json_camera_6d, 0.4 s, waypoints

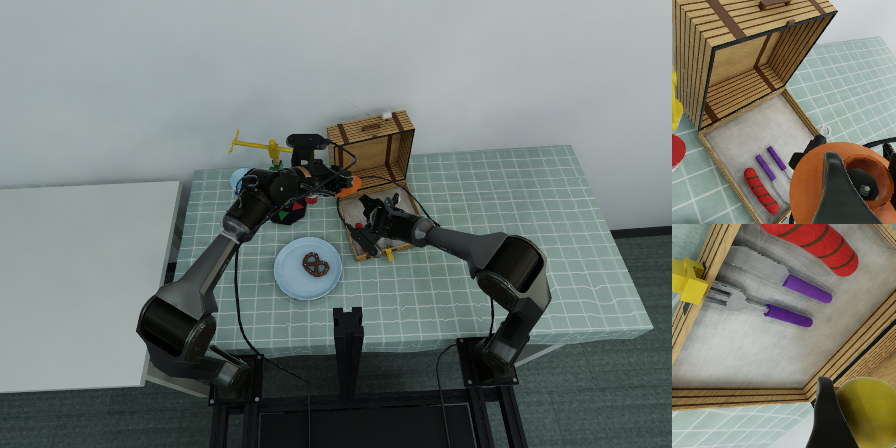R 111 -19 1000, -1 -6 100, -71 -70 -5, 33. L 9 -103 818, 59 -20 79, 81 16 -57, 27. Camera 981, -2 -50 -87
{"right": {"position": [0.111, -0.019, 1.000], "rotation": [-0.700, 0.714, 0.035, -0.714, -0.698, -0.052], "gripper": 0.033}, "left": {"position": [0.009, -0.103, 0.818], "rotation": [0.012, -0.968, -0.251, 0.810, 0.157, -0.566], "gripper": 0.027}}

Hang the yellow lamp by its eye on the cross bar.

{"right": {"position": [0.089, -0.023, 0.960], "rotation": [-0.303, 0.926, 0.225, -0.953, -0.287, -0.100], "gripper": 0.000}, "left": {"position": [0.009, -0.103, 0.818], "rotation": [0.013, -0.968, -0.249, 0.810, 0.156, -0.565], "gripper": 0.000}}
